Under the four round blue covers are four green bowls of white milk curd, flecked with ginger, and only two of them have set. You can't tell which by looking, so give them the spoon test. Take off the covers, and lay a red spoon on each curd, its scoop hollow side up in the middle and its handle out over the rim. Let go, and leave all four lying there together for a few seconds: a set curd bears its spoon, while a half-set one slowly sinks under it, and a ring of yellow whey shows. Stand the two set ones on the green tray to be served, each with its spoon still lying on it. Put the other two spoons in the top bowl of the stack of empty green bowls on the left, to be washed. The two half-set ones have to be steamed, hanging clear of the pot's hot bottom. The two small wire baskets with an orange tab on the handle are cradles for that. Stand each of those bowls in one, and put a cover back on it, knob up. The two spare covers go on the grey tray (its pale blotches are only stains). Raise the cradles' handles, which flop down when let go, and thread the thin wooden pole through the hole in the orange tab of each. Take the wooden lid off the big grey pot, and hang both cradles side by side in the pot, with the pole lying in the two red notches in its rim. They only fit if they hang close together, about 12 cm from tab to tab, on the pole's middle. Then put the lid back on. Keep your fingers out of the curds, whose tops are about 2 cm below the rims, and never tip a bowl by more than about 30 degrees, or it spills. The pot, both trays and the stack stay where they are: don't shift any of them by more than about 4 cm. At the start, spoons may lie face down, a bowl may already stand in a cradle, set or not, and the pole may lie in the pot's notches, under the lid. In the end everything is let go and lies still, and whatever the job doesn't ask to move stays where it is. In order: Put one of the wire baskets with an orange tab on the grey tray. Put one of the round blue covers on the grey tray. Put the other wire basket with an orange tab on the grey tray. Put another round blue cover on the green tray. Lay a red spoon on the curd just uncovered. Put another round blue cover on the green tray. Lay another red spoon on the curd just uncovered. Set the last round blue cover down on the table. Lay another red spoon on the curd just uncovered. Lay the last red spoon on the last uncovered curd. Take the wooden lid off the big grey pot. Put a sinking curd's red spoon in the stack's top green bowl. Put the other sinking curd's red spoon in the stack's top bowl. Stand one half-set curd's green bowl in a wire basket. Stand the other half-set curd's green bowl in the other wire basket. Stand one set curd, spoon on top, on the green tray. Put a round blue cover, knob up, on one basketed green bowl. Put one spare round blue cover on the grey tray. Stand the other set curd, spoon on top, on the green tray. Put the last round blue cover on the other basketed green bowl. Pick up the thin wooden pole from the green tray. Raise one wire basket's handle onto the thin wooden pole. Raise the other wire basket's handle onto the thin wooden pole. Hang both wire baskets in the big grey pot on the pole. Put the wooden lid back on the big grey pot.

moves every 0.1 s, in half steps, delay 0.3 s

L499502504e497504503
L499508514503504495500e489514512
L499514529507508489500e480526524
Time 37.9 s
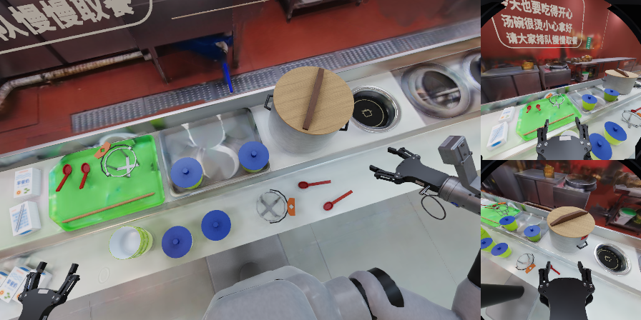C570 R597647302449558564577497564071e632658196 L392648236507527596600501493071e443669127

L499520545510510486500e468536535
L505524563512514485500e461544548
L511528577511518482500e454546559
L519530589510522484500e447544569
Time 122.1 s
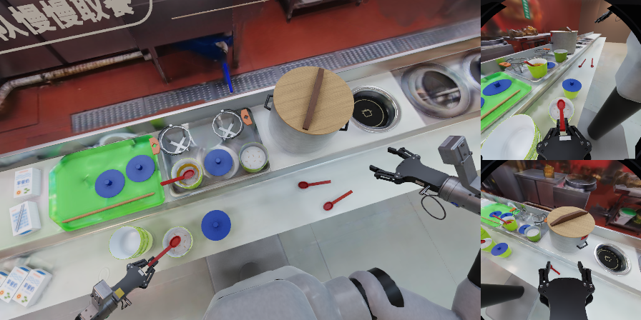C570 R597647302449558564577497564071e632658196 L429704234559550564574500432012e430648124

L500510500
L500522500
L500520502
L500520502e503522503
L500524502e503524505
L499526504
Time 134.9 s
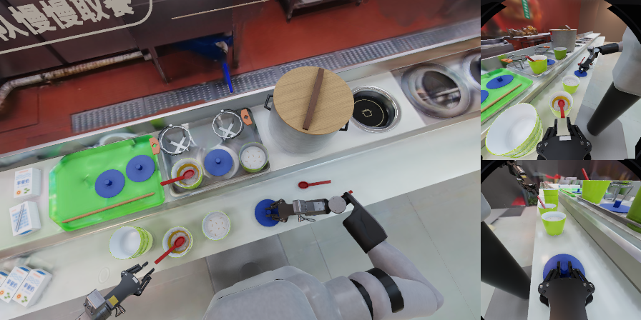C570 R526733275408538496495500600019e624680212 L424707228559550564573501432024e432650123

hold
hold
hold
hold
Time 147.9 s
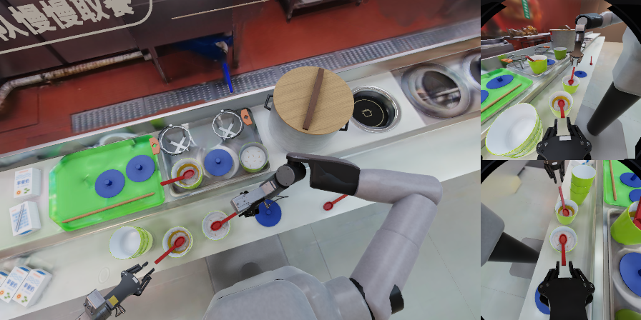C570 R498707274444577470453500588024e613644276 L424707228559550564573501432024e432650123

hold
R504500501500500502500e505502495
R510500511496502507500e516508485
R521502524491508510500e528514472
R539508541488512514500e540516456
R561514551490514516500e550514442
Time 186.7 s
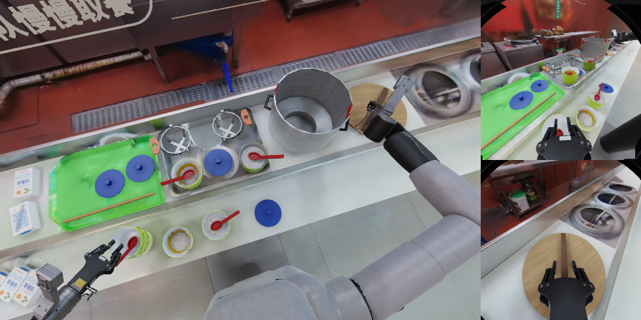C570 R641697376547559566582499442040e629631258 L407685249541552575588499453024e423651130

L555484594502530499500e420456606
L554488588500528500500e434454605
L552492579499524504500e447454602
L548492572499520506500e461454595
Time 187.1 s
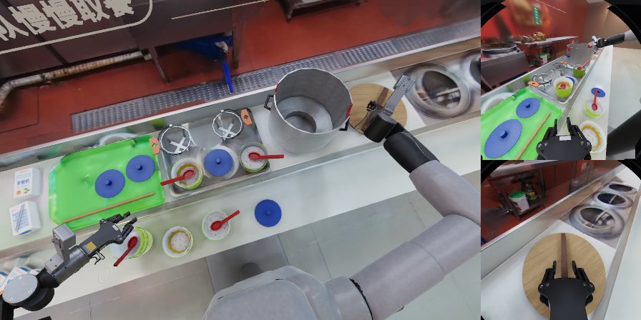C570 R641697376547559566582499442040e629631258 L417681269559547566575499434024e404644147

L545498559499518504500e473460584
L538502547497514503500e482466572
L524502535497508503500e489470553
L513494524501504504500e494480532
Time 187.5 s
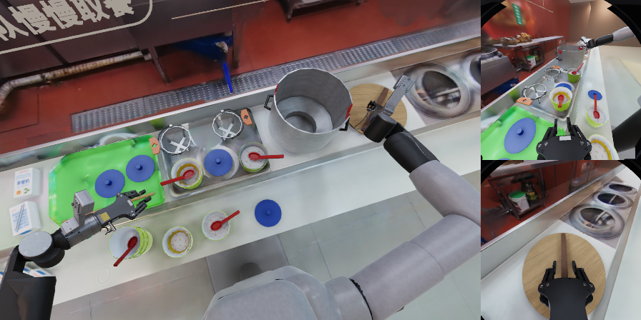C570 R641697376547559566582499442040e629631258 L427678284568548556563500423024e394636166

L503498511e499492514
L499498506
hold
hold
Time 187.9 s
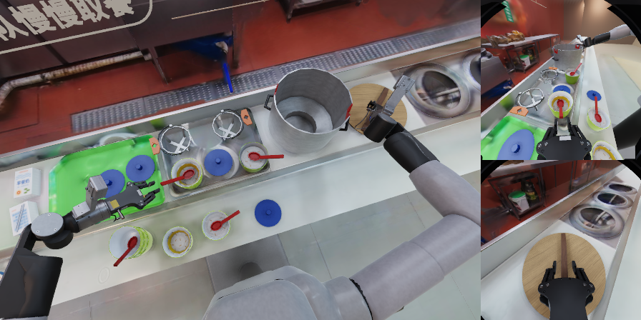C570 R641697376547559566582499442040e629631258 L432679290570550551559500419024e392631176

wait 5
L507508506
L514516512
L520522511
L517518506
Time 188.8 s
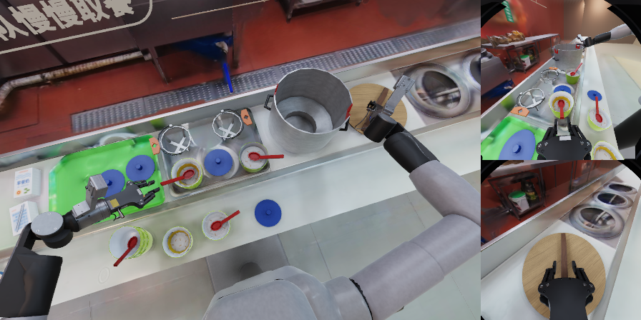C570 R641697376547559566582499442040e629631258 L432678291570550551559501419024e391630176

L517518506
L518522509
L521524507
L521524507
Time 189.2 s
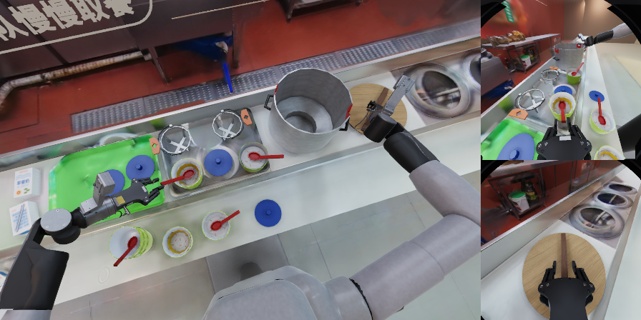C570 R641697376547559566582499442040e629631258 L435681293569550552559501420024e391629179

L521522507
L514516503498504500477
L507508498498502500477
L500504498498500500487
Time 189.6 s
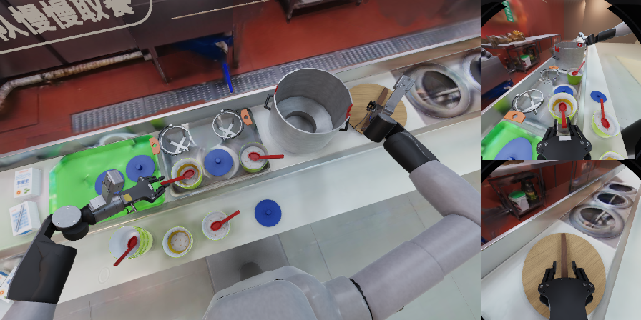C570 R641697376547559566582499442040e629631258 L438685296569550552559501420024e391629183

L500504498500500500489
L500504498500500500489
L500504498498500500489
L500492498
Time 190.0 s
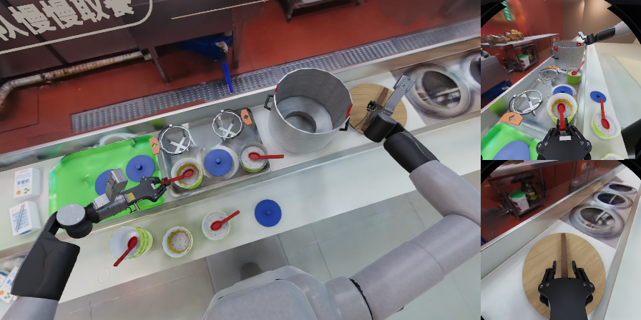C570 R641697376547559566582499442040e629631258 L439686296570550551559501419012e391628184

L500478498
L500476498
L502474499
L502472499
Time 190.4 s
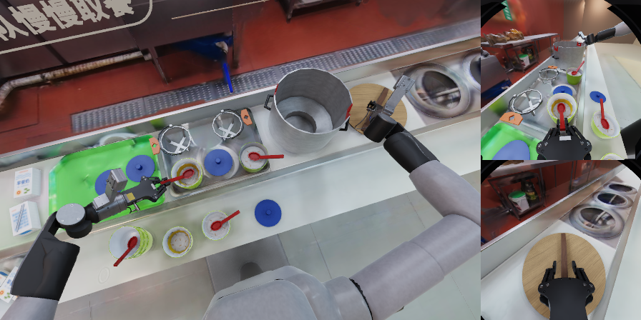C570 R641697376547559566582499442040e629631258 L439685296570550551559500419012e391628184

L502466499
L502466499
L502476499
L502476499
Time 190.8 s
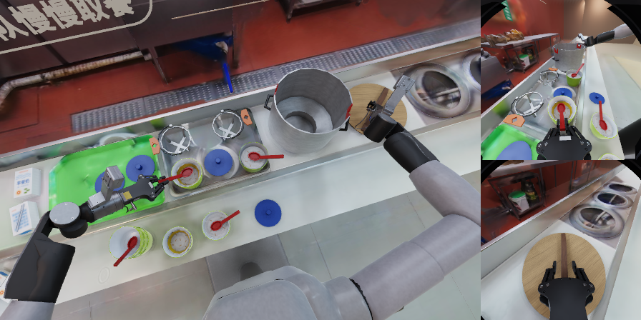C570 R641697376547559566582499442040e629631258 L439680296570550551559500419012e391628183

L500472498
L502478499
L502490499
hold
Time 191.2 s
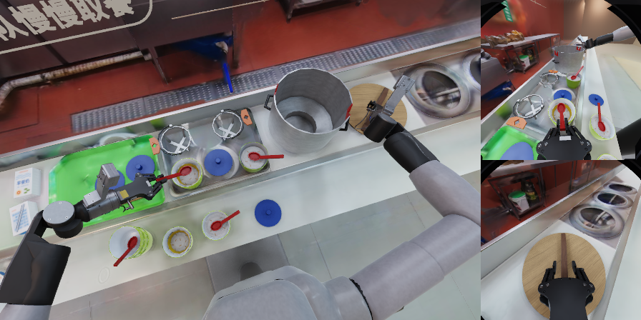C570 R641697376547559566582499442040e629631258 L439675296570550551559500419012e391627182

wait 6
L489498493502498499490e501508488
L462496478506494493490e502526459
L426498457511488490490e508546426
L397506435511482490490e519552400
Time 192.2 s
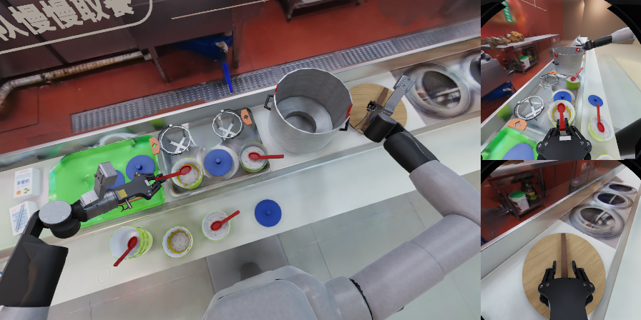C570 R641697376547559566582499442040e629631258 L439673296570550551559500419012e391628180

L386512420510478494490e532546390
L396516420507478498490e537532402
L432510442504484499490e529518435
L470506474500492500490e513504472
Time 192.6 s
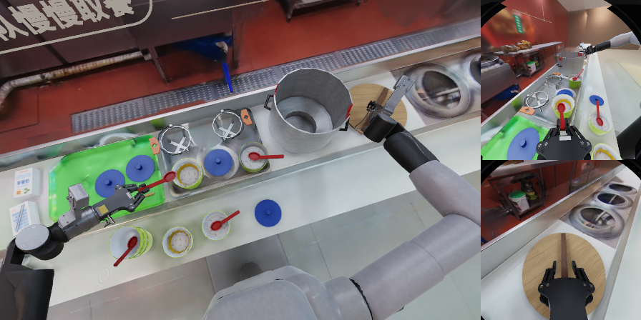C570 R641697376547559566582499442040e629631258 L425673285568542559565503424012e394635167

L494506492
L500504498
hold
hold
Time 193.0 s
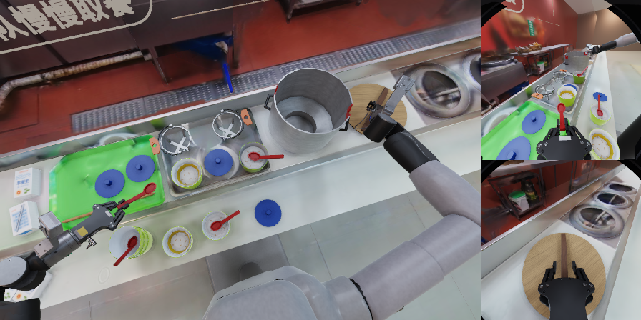C570 R641697376547559566582499442040e629631258 L413674276563540567571504430012e398639155

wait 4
L492504492500498500490e504502491
L468512463500492498490e519508466
L439522425501484496490e539516434
L418534391501476496490e562522410
L415540369501470496490e580522403
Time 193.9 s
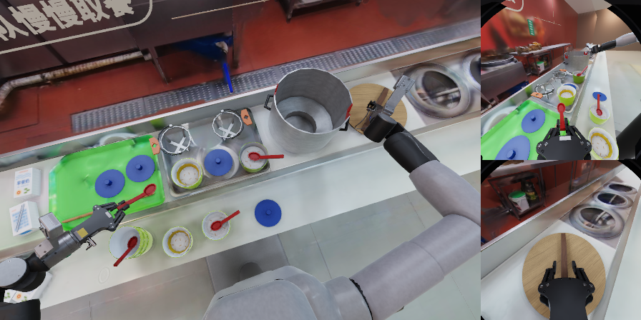C570 R641697376547559566582499442040e629631258 L412675274563540567572504430012e400639153

L427542358500470494490e590518407
L445540360499472496490e590512420
L463534385499478498490e579508440
L482522425499486498490e552504464
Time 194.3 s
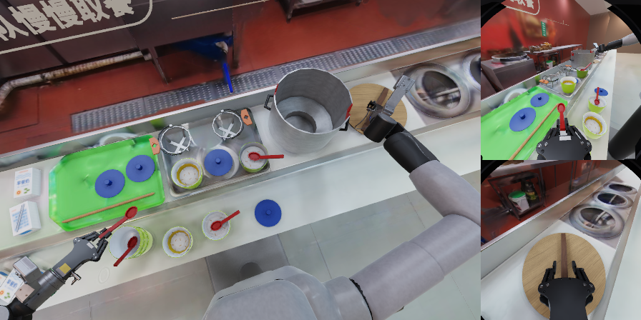C570 R641697376547559566582499442040e629631258 L398681252553538576582502442012e411643138

L493508469498494500490e522502485
L498502493
hold
hold
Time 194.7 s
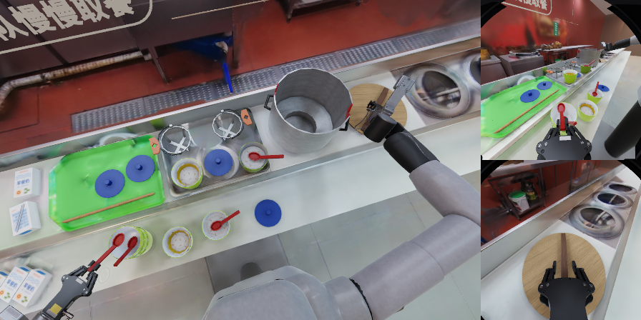C570 R641697376547559566582499442040e629631258 L392687233543538582588500453012e424645127

hold
L503506503495500503490
L504512507490500506490
L508518510483500508490e502516500
L507524512479500511490e501520502
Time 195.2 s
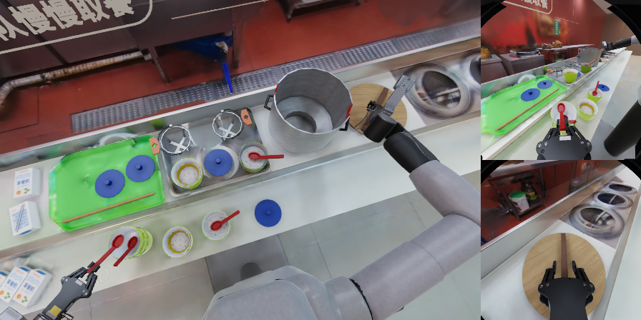C570 R641697376547559566582499442040e629631258 L392687232543539581588500453012e425645127

L506512516487500509490
L505514514487500509490
L505522512483500510490
L506518510486500507490e494514507
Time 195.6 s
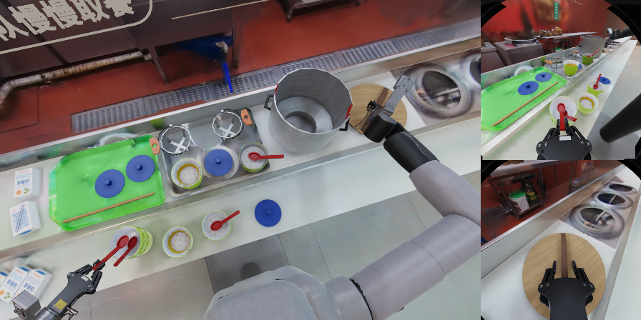C570 R641697376547559566582499442040e629631258 L393692234540552576589500453012e425646127

L505518505493502504490e499526506
L502514507
L501510502
L500504502500498500514
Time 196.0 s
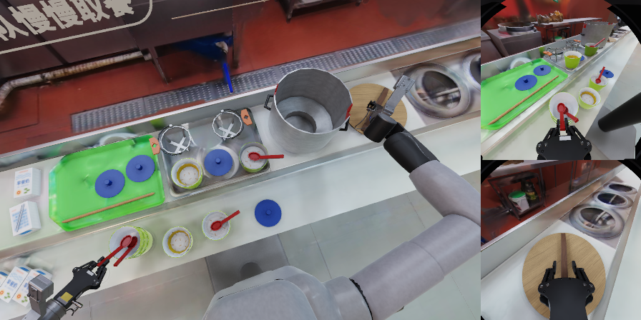C570 R641697376547559566582499442040e629631258 L393696235537562570589500453012e423646128

L498502501500498500513
L500500502500500500511
hold
hold
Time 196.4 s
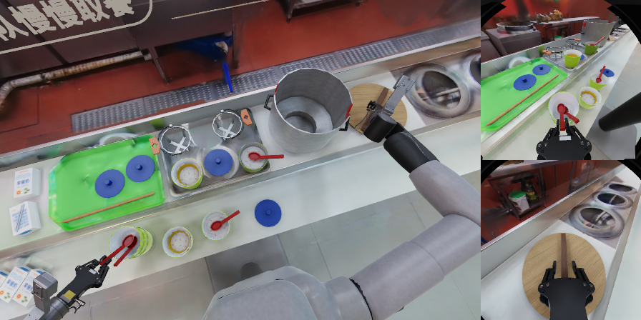C570 R641697376547559566582499442040e629631258 L394697236537562570588500453017e423648128

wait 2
L496492493
L491482485
L488478483
L489482485
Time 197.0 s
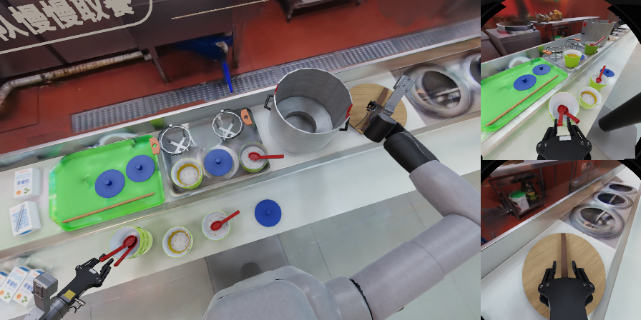C570 R641697376547559566582499442040e629631258 L394697236537562569588500453024e423648128

L492482483
L490480481
L488480481
L493486488
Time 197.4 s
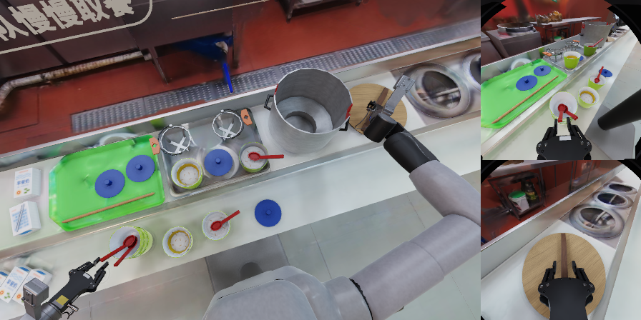C570 R641697376547559566582499442040e629631258 L392693233537562569588500453024e424648128

L498496493
hold
hold
hold
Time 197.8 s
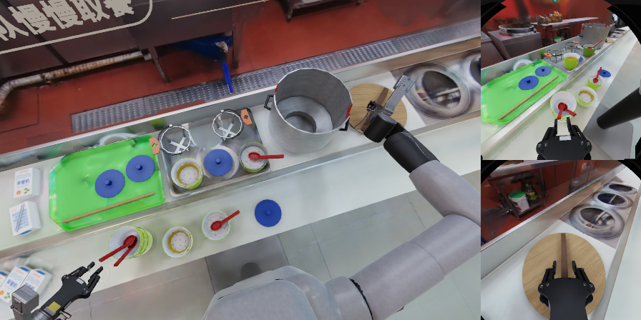C570 R641697376547559566582499442040e629631258 L391690230537562570588500453024e425648127

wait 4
L535492532507516506500e488504507
L602474586523546516500e467514525
L624466597528554519500e461518531
L574478552516530510500e477510519
L517494513505506503500
L497498503
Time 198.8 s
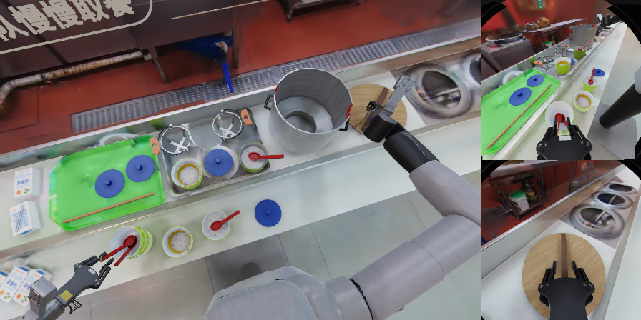C570 R641697376547559566582499442040e629631258 L403687240546558567578511438024e422648129

hold
hold
hold
hold
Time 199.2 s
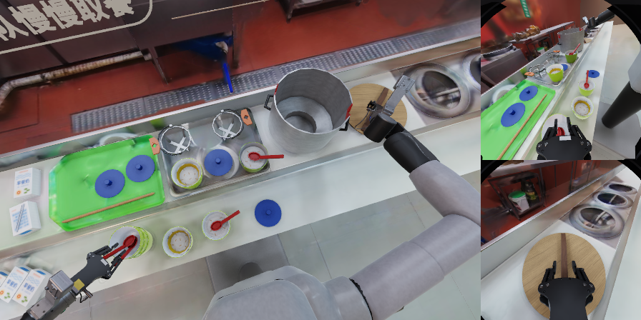C570 R641697376547559566582499442040e629631258 L408685244549556566572516433024e420649131

hold
L516522500497508503500e495498503
L564572491491526512500e488496507
L622618475487550519500e483492510
L658630453487564517500e480488514
L657608441491562512500e482488514
L614566450495544505500e487492509
L554526474498520500500e495496505
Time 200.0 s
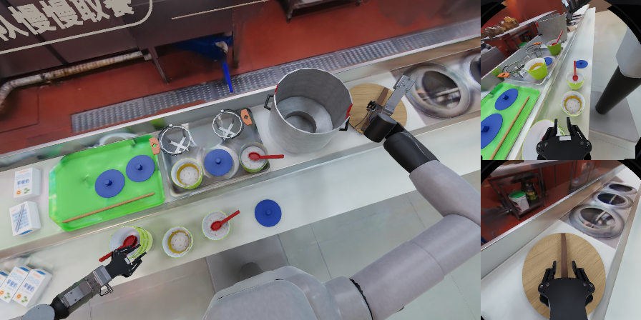C570 R641697376547559566582499442040e629631258 L423702241556566550552519417024e418649132

L514506493
hold
hold
hold
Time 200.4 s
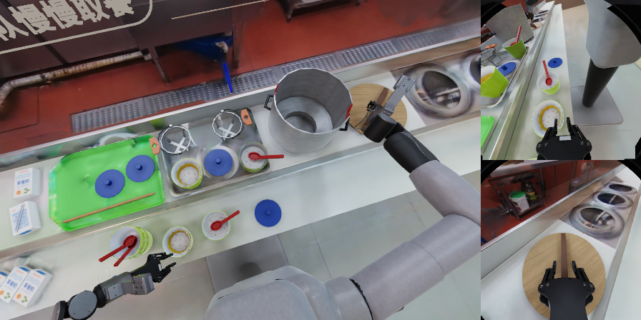C570 R641697376547559566582499442040e629631258 L441713234563570533529519406024e415647134

hold
L508510502500500500505
L513520505500500500505
L517522504
L512516503
L509514504
L511514507
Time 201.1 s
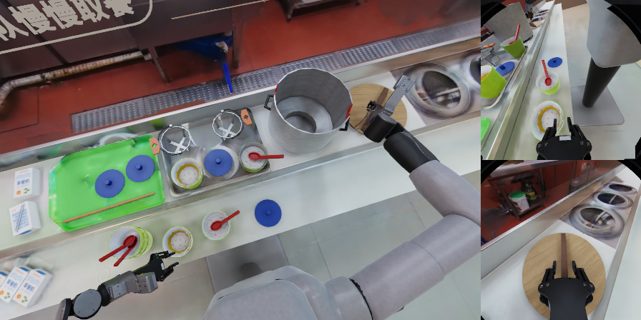C570 R641697376547559566582499442040e629631258 L443716234563570533529519406028e415647135

L511516507
L509514504
L503508503e501514502
L501508502e502514500
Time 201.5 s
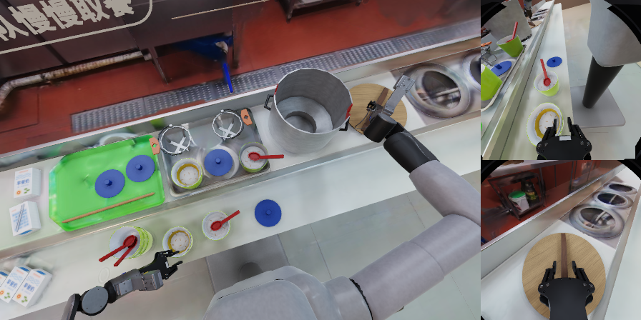C570 R641697376547559566582499443040e629631258 L445719235564570533529518406028e413647136

L502510507
L505512505
L505510503
L501506502500500500472
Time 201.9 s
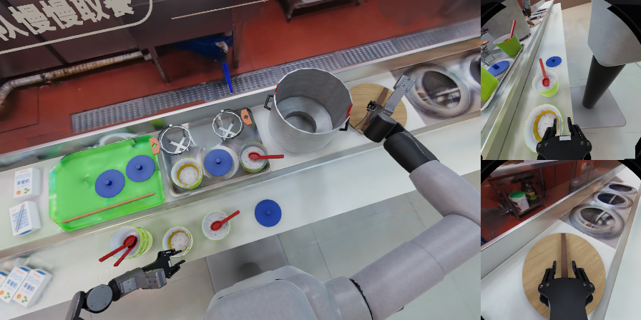C570 R641697376547559566582499443040e629631258 L447721236564570533529518406028e413648137

L498502501500500500472
L495500503500498500483
hold
hold
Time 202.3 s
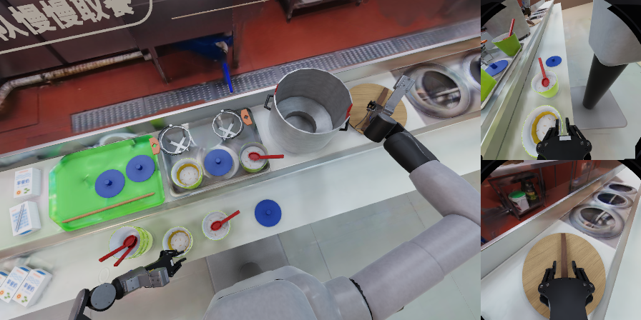C570 R641697376547559566582499443040e629631258 L448722236564570533529518406011e412648138

hold
L498490501
L498478501
L502472500
L502474499
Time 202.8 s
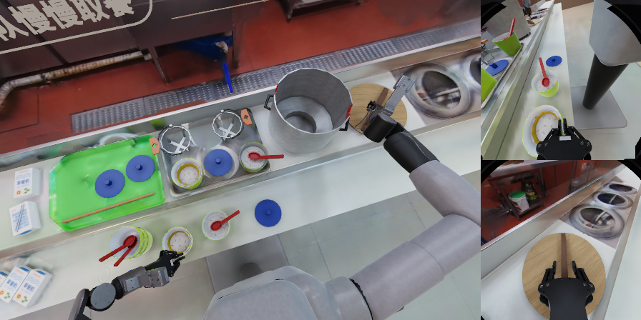C570 R641697376547559566582499443040e629631258 L447722236563570533529518406005e412649138

L502484499
L502494500
hold
hold
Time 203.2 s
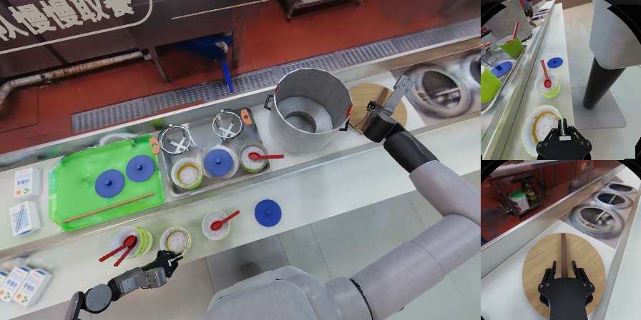C570 R641697376547559566582499442040e629631258 L447718237563570534530518406005e413649136

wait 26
L499492506e497502503
L494472525500498502497e494512509
L488442548501494504497e490524516
L486414563505492503497e488530522
L491398562505492503497e487532528
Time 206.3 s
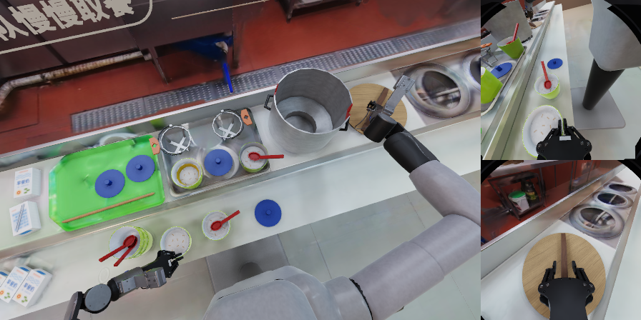C570 R641697376547559566582499442040e629631258 L447716237564570533530517406005e413649137

L497392551505492503497e484532531
L507394537506494501497e486528530
L509412523e487520526
L505444514504498501497e489512520
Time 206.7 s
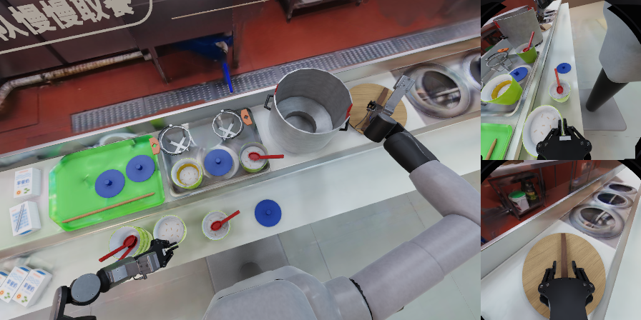C570 R641697376547559566582499442040e629631258 L446700247561571536535517408005e411654141

L500474508e496506509
L497492505
L497498503
hold
